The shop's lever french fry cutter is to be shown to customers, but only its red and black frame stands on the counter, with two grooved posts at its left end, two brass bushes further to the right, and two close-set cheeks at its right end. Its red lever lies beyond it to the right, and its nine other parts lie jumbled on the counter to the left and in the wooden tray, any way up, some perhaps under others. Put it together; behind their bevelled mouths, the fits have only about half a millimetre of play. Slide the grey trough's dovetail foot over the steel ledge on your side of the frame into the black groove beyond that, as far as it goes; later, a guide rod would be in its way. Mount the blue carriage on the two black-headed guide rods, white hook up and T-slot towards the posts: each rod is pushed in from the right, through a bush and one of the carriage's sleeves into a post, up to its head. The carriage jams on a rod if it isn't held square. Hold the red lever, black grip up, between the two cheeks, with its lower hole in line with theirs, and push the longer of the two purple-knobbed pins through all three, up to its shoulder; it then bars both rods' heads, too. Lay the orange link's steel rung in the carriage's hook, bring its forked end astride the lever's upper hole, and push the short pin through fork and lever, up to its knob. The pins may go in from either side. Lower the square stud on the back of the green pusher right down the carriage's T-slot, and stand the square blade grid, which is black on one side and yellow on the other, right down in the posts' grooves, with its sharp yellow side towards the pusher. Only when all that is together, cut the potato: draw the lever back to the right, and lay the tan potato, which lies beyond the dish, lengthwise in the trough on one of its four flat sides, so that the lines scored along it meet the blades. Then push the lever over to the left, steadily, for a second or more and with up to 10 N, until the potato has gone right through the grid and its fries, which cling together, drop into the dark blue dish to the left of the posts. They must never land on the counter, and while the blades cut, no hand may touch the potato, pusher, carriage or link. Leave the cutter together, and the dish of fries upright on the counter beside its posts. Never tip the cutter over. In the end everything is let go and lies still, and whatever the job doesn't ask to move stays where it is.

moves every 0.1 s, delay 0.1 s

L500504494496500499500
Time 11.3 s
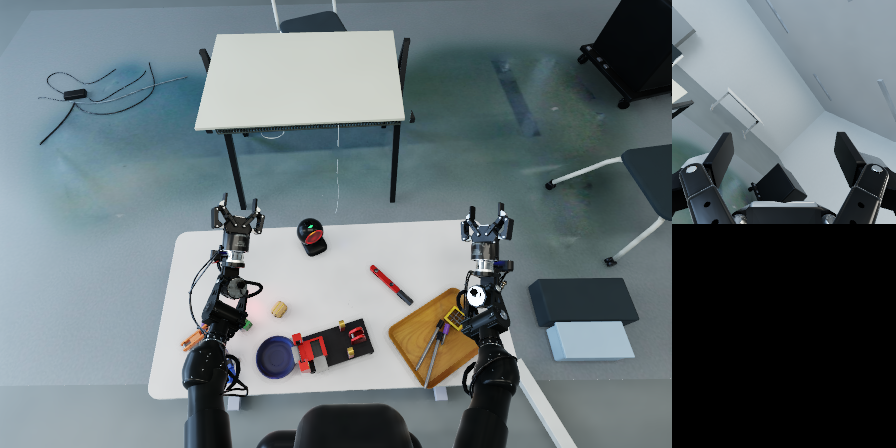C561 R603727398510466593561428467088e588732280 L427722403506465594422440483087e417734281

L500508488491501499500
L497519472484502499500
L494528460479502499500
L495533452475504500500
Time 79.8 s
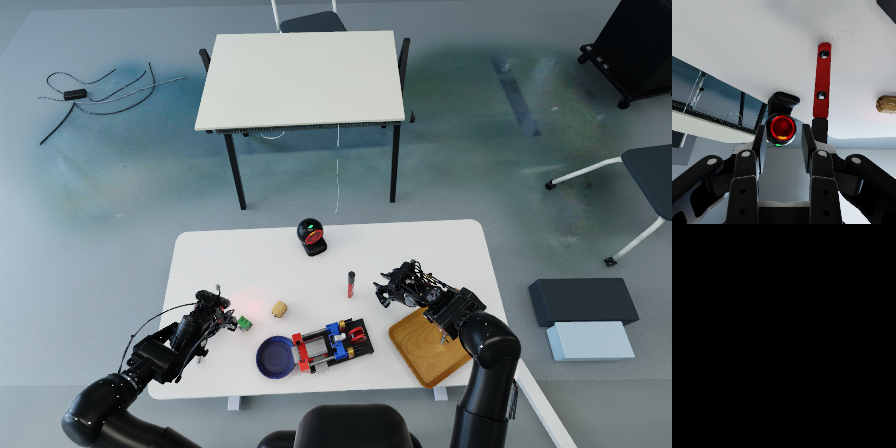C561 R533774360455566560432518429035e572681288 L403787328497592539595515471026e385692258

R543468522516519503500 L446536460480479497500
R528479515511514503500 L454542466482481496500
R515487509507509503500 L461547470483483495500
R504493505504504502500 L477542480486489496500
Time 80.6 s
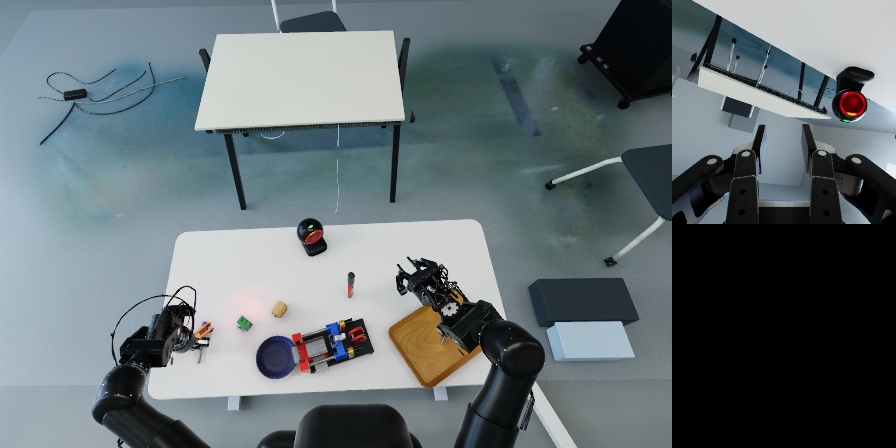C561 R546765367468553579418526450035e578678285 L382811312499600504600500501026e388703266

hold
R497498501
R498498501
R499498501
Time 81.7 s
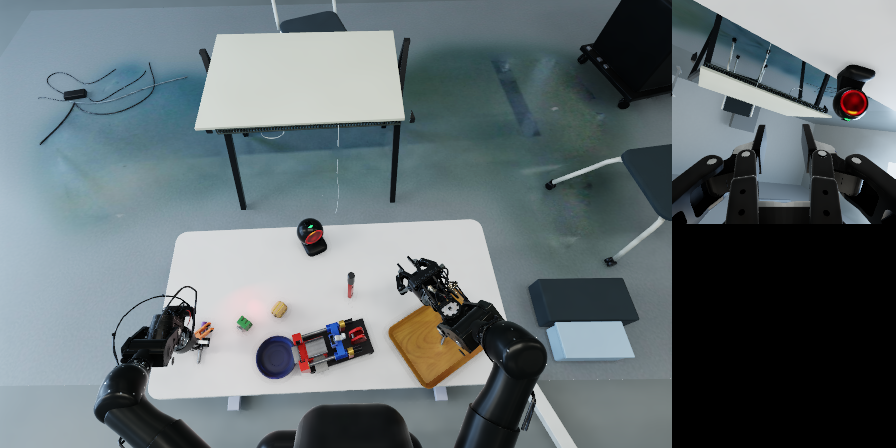C561 R546765367468552579417525450035e579678284 L381813312499600504600501501026e389704266

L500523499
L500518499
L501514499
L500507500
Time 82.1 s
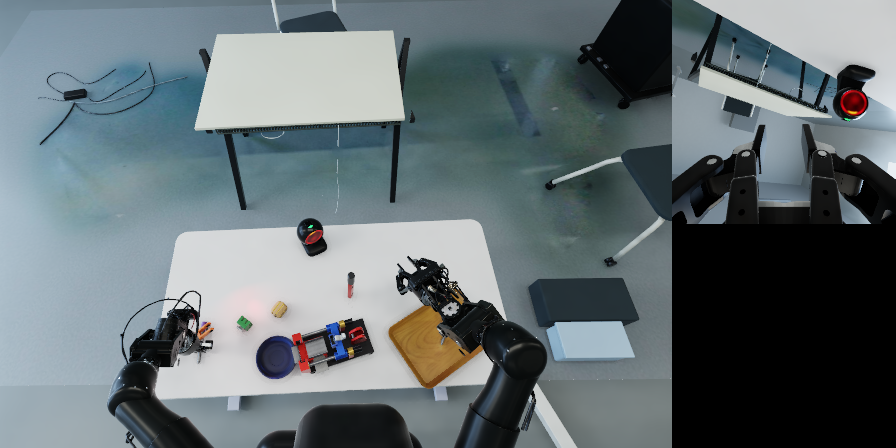C561 R546765367468552579417525450035e579678284 L381822311499600504600501500026e391710269

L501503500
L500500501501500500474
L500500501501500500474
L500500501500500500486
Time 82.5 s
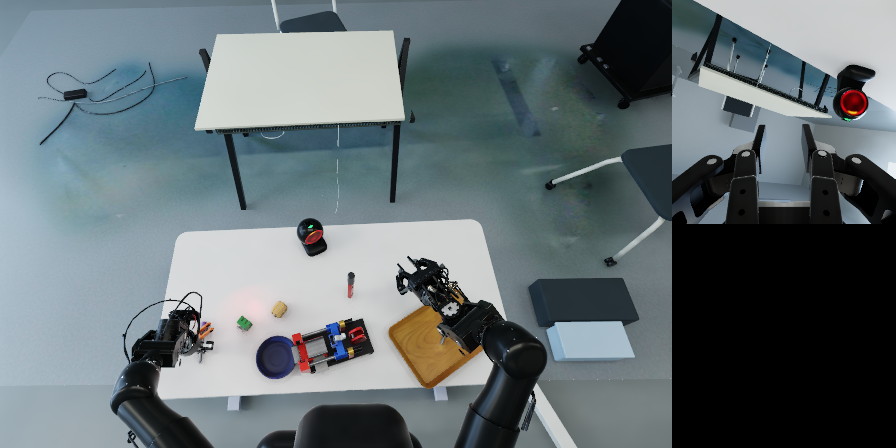C561 R546765367468552579417525450035e579678284 L381822311499600504600501500012e391711269

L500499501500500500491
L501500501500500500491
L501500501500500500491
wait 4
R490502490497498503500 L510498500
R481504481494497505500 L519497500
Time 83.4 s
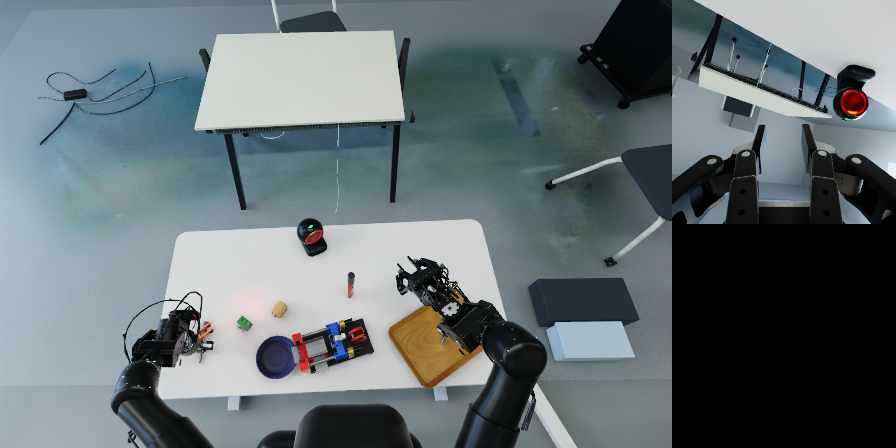C561 R545765366467553578417524449035e580678284 L382822311498600504600502500010e391710269

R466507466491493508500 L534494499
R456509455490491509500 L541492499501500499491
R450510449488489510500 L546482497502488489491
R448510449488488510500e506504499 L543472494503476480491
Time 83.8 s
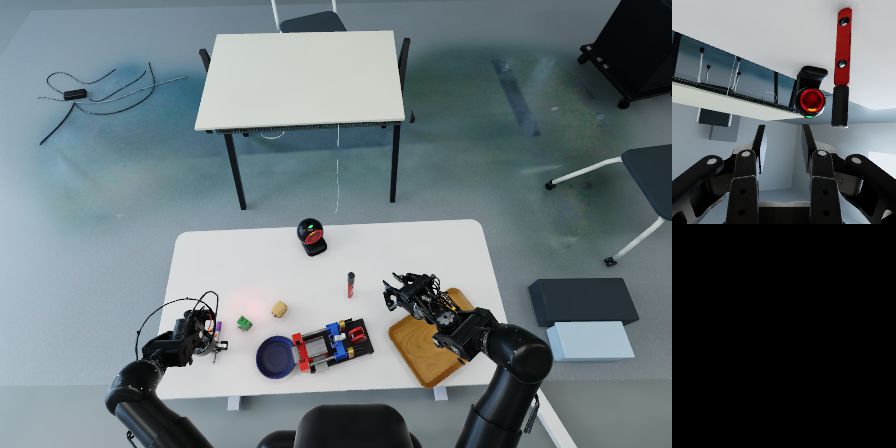C561 R529768349452559565423506437035e580677283 L400819311506600504600494507010e389707266

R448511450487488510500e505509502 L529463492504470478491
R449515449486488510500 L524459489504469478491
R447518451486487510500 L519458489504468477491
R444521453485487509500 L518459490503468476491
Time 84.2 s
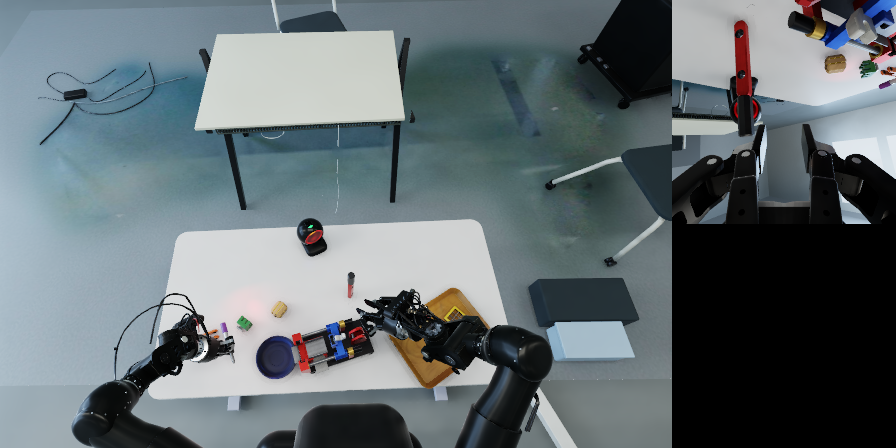C561 R508772329433560544436484425035e579681285 L413803308534592519580461546010e382699254

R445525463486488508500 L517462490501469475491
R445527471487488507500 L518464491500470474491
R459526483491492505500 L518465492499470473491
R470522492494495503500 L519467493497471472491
